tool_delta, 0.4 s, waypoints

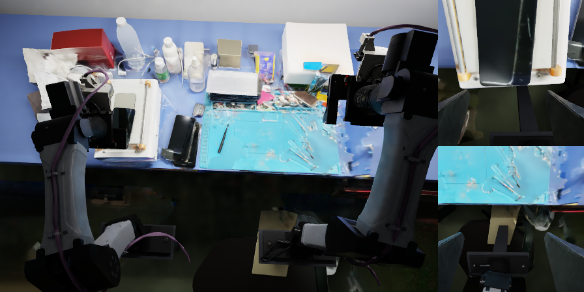R 293 568 287, 0 89 46, 100 2 -5, 87. L -291 694 287, 3 87 49, 100 0 -5, 81. Camera 872, 0 93 36, 100 0 0

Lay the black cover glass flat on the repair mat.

R500500500 L483497515498527502499
